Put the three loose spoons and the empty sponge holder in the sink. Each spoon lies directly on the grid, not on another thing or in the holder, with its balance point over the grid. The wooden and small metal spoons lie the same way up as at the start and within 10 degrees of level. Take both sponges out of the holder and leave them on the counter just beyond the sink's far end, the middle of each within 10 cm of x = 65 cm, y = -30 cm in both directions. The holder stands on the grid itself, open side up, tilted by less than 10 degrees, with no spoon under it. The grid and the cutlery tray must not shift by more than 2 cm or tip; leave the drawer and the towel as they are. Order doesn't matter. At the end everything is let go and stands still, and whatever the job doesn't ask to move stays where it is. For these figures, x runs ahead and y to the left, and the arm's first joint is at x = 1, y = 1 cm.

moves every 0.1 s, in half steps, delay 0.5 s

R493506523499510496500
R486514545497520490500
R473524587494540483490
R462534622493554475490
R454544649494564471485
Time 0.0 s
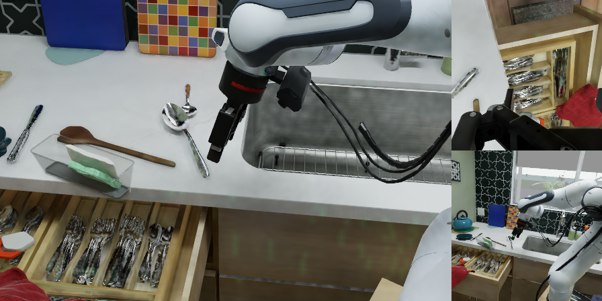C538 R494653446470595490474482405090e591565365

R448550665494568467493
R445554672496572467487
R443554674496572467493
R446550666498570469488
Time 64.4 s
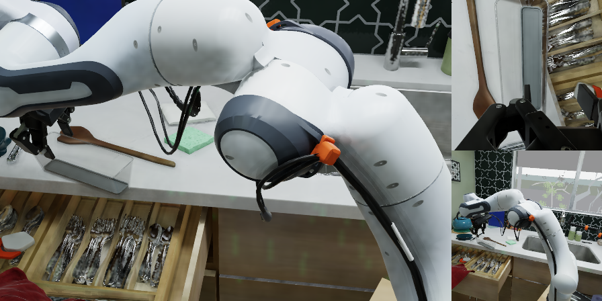C538 R419660462513596523456526414056e516587388

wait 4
R505526507500496502482
R506550515500494502482
R505570523500494502485
R505580525502496502495
R499574524
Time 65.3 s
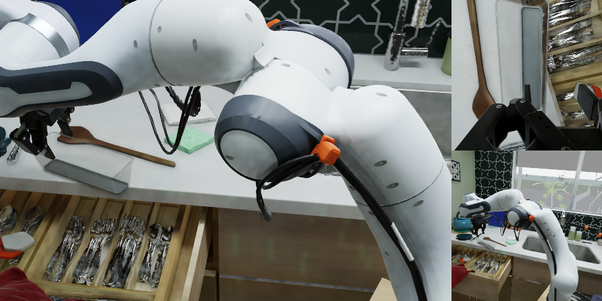C538 R419660462513596523457526414056e516587388

R495566520
R492554517
R492544515
R490528513
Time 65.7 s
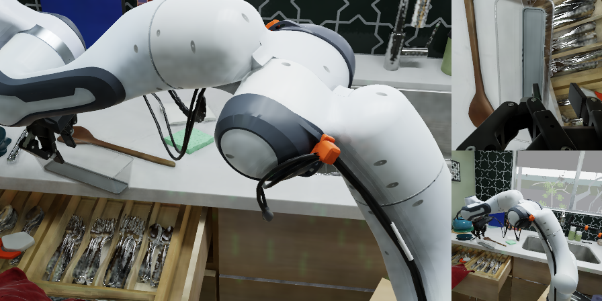C538 R421668464513597523459526413038e516588389

R488516513
R487508510501500504462
R487504510501500504462
R485504508501498504465
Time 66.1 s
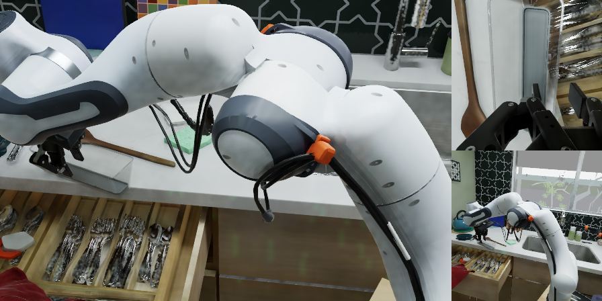C538 R422677465513597523459526413038e515588389

R485504508502498502475
R487506506502498502485
R489506505502500502495
R491506505
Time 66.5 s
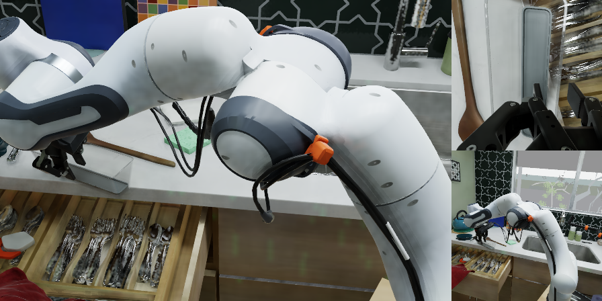C538 R423678466513597522459526413025e515589390

R493506505
R496506503
R496504503
R498504502
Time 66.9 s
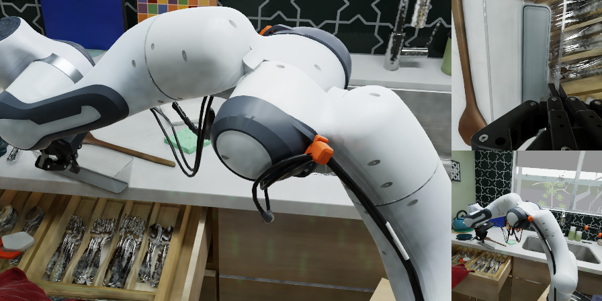C538 R422678466512597523459526413003e515589390

R498504502
R498504502
R500504502
R500504500
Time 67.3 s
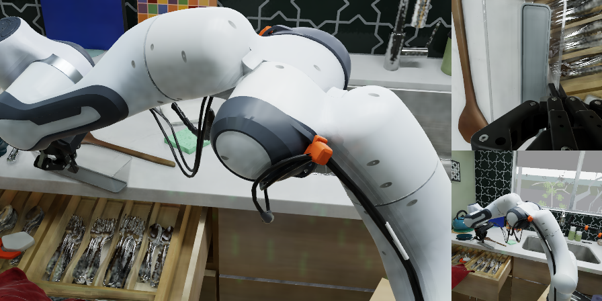C538 R421678467511597523459526413003e515589390

R500504500
R500504500
R502484500
R502466498
R504442497
R504418497
R509424495
R511438493
R515456492
R517466490
R517468490
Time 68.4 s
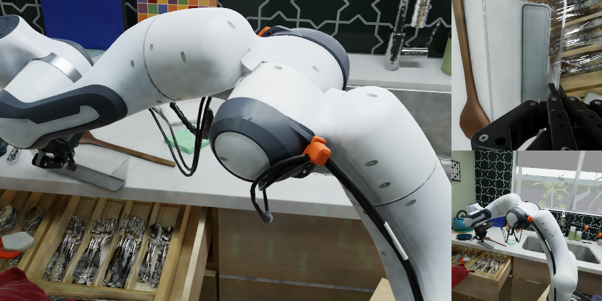C538 R420675467510597524458526413003e515589390

R517468490
R515470492
R511476493
R509486495
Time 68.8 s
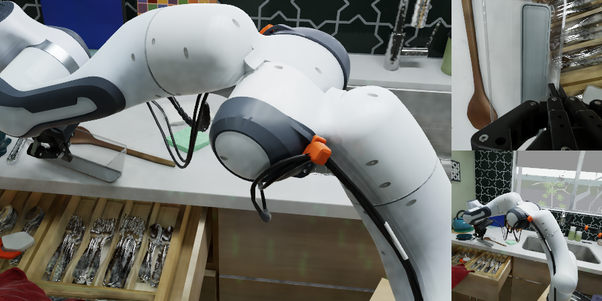C538 R419672468510596524458526413003e515589390

R504498497
R502506498
R502510498
R500508498
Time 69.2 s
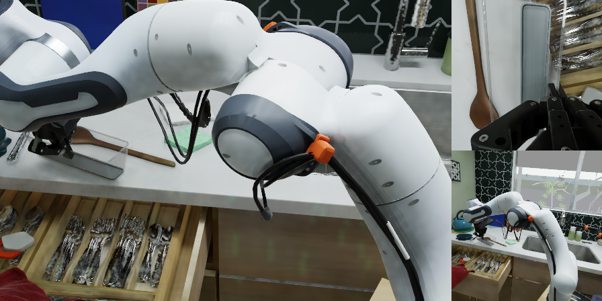C538 R421668467511597523458526413003e516588390

R500506500
hold
hold
R496500501
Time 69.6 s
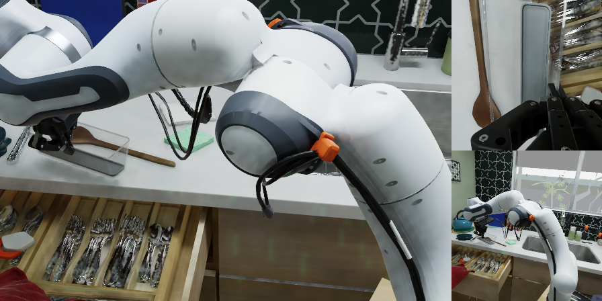C538 R421667467511597523458526413003e517587390

R496500501
R496500501
hold
hold
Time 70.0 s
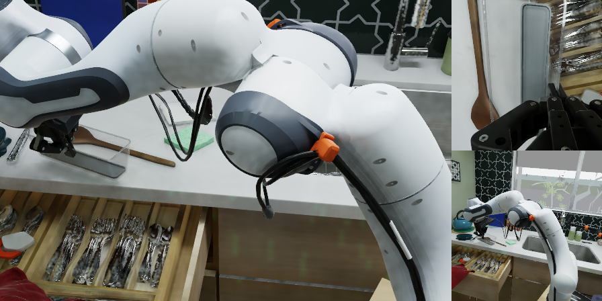C538 R421668466512597523459526413003e517587389

hold
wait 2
R521500513500498500497
R541500526
R583498547500494498497
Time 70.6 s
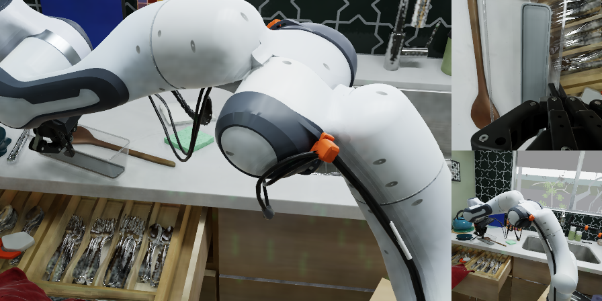C538 R421668466511597523459526413003e517587389

R617494564498490498497
R645490575498488500497
R661488579498486500497
R666488576498486500497
R664488570498486500497
R659490567500484500497
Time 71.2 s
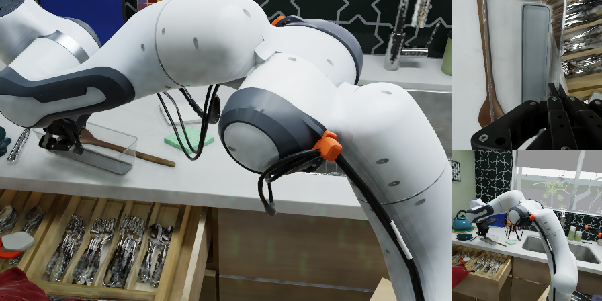C538 R428669473511596524460527412003e520584390

R654490569500484500497
R652490570500484500497
R650488572502484500497
R648488574502484500497
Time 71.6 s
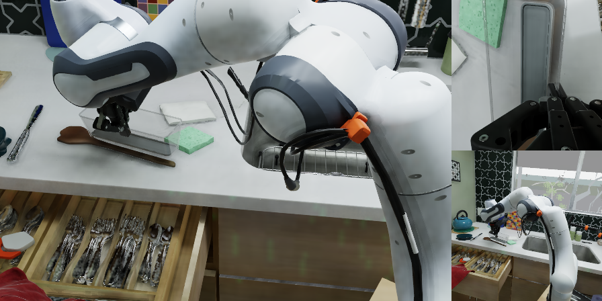C538 R452668488510597523463526411003e530578392

R646488573500484502497
R643488575500484502497
R639488577499484504497
R637488578499484504497
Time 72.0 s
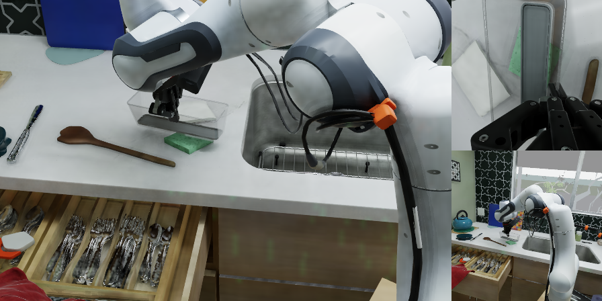C538 R476668500509597524469526409003e540573393

R635488580499484504497
R634490584499486504497
R632496588502486502497
R629512593502486502497
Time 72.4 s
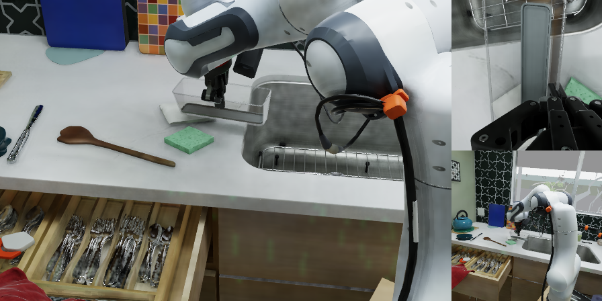C538 R500668513509597525475526407003e547571394

R626528599502486500497
R620554602502486500497
R614572604502484498497
R598600598502488498497
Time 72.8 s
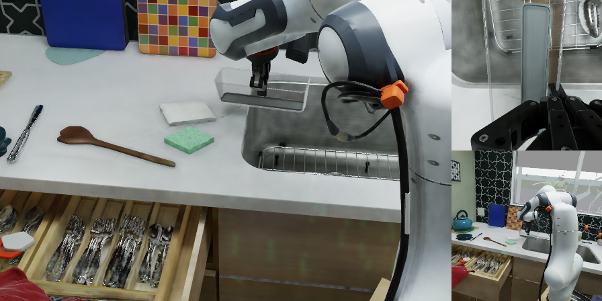C538 R523667524506597524480525405003e551571398

R583622591500490498497
R558644580500494500497
R541658572
R523666559
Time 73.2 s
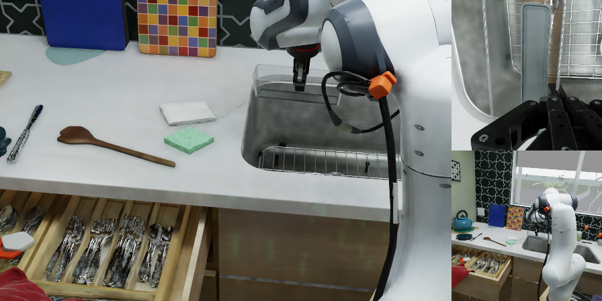C538 R545673535504597525485525405003e553574405

R510670550
R499650542502496502497
R493630537503496504497
R489598535503496504497
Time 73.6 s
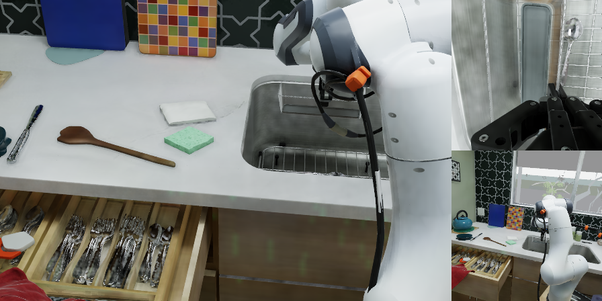C538 R559693542505597525487525404003e552583417

R488576533503496504497
R488554531501496506497
R488542529501496506497
R488526527501498506497
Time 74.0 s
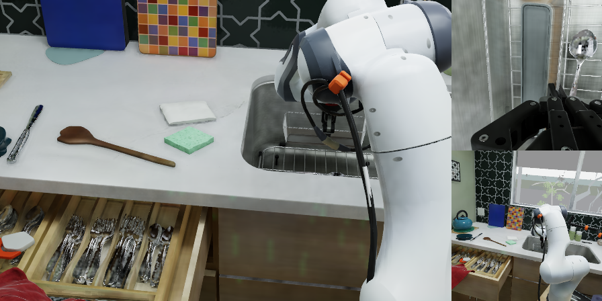C538 R561717545506597524487525404003e550594428

R491514525503498506497
R489508523503498506497
R489506523501498506497
R489506521501498506497
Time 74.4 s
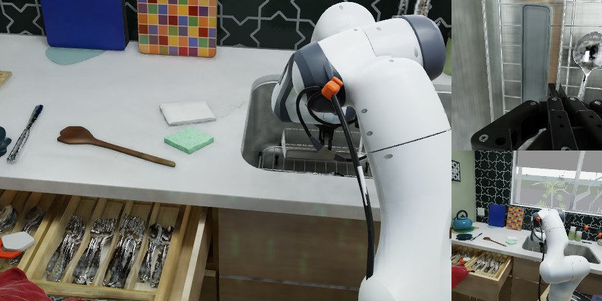C538 R561727546506597524488525404003e549600433

R489506519501498506497
R492508515
R494506511
R497504506
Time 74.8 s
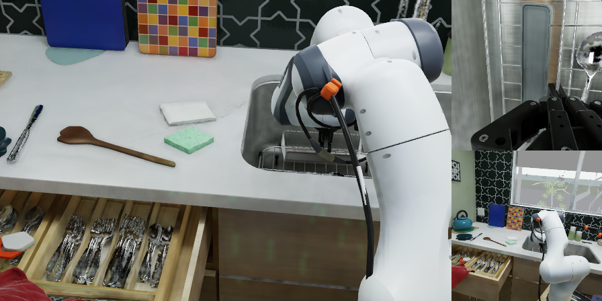C538 R561728546506597525488526404003e549602434

hold
hold
R499500496
R499498496
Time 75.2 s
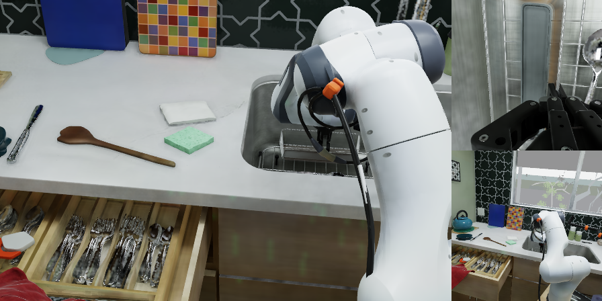C538 R560729548504596526488526404003e550602435

R501498496
R501498496
hold
hold
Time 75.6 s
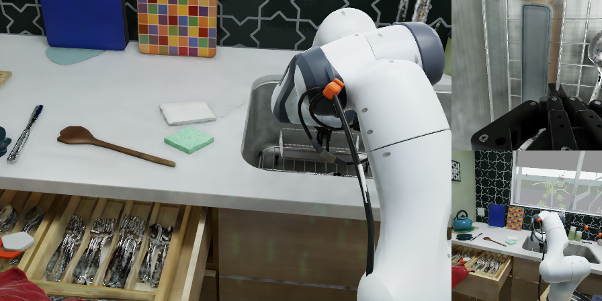C538 R560729549503596526488526404003e551603435

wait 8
R500498498500500500525
R498498498500500500525
R498498498500500500523
R499500496498500500513
R500480488
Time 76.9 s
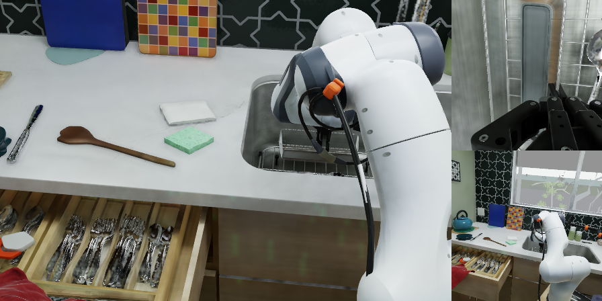C538 R560729549503597526488526404003e551603435

R498458484
R496418483
R494386481
R479356473
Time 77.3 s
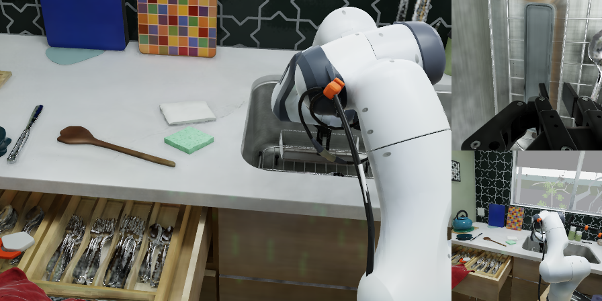C538 R560728549503597526488526404028e551602435

R468340466
R441344454
R420354445
R394380434496508497504
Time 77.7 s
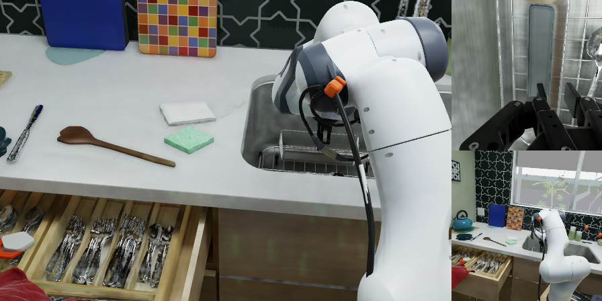C538 R559720550502597526488526404028e551598431

R378404430494510499500
R366432426492514499507
R362450430490516499500
R360470431490516497507
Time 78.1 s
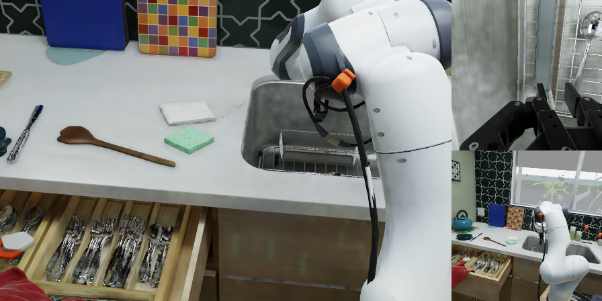C538 R552695547501597526490526404028e550587421

R357482437490516497500
R356490443493516495505
R353494449493518495500
R349496452495518495505
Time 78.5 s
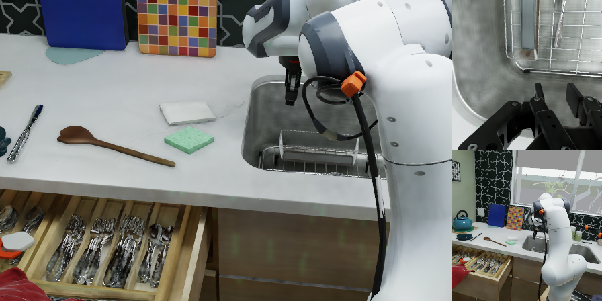C538 R529680537499598521486521403036e547580411

R348498456495518495500
R348502462495518493506
R345506466495518493500
R343508469495518493505
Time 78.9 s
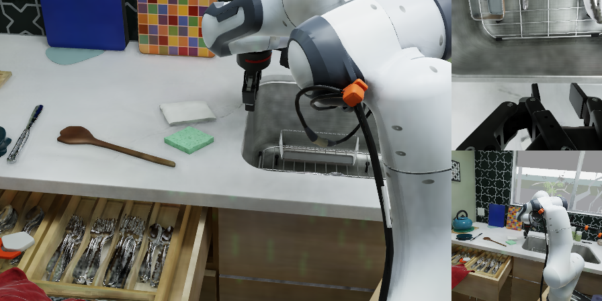C538 R505678525499599514481514403041e542578406

R338510471495518493500
R336512471495518495505
R330512470494518497500
R334514472494518497500
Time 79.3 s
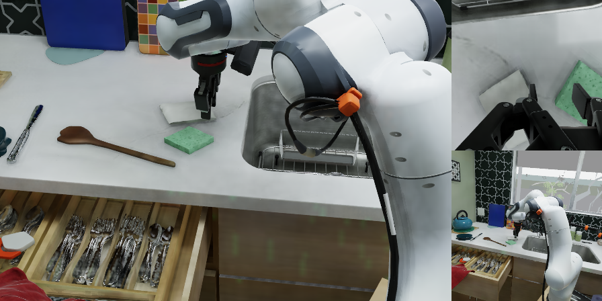C538 R481675513498600508475507403047e536580404

R338516475494518497500
R367518487497516496500
R393520498499514496500
R434522514503512496500
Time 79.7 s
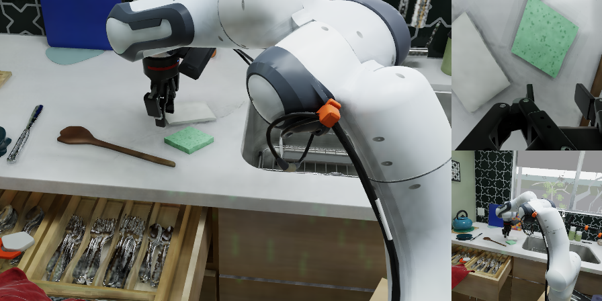C538 R457674503499600503470503405053e527586405

R461522521502510498500
R479522521502510498500
R489518521502510498500
R491518519502510498500
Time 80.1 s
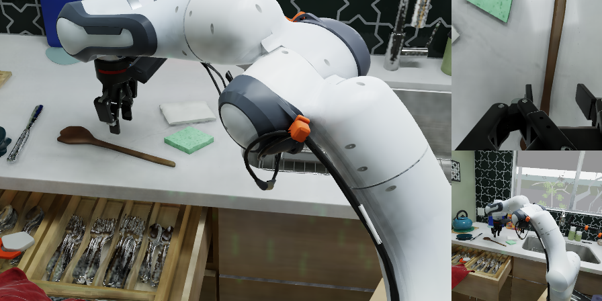C538 R437673496500600499466499406053e519595407

R494518517502508498500
R494518513502506498500
R495514509
R495506505
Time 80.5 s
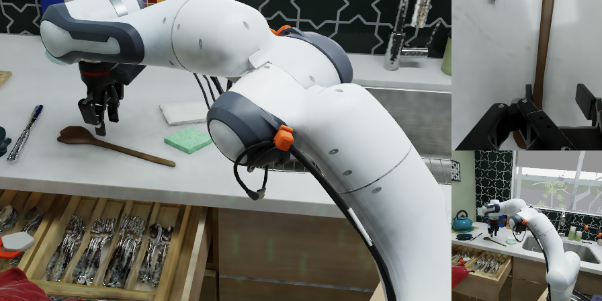C538 R433674496500600499465499406053e516600409

hold
R500496500
R502496498
R504498499
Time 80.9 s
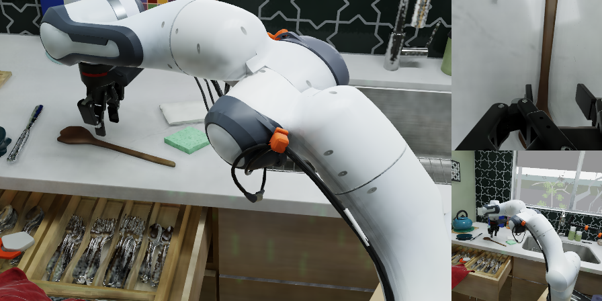C538 R433676498501600499462500407053e515603411

R504498497
R504500497
R504500497
R504500497
